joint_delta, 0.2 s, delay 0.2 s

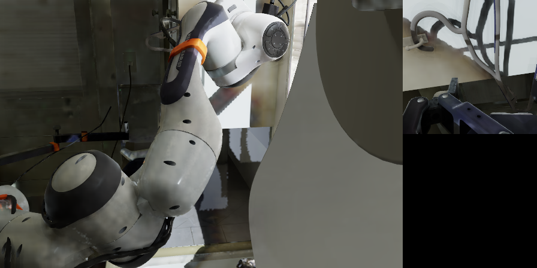R joints -43 81 121 -92 -13 134 -131, 570 333 691, -11 99 9, -22 7 -97, 88. Camera 291 -663 693, 23 92 -30, 97 -25 0

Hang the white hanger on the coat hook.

R475495492464506532520499
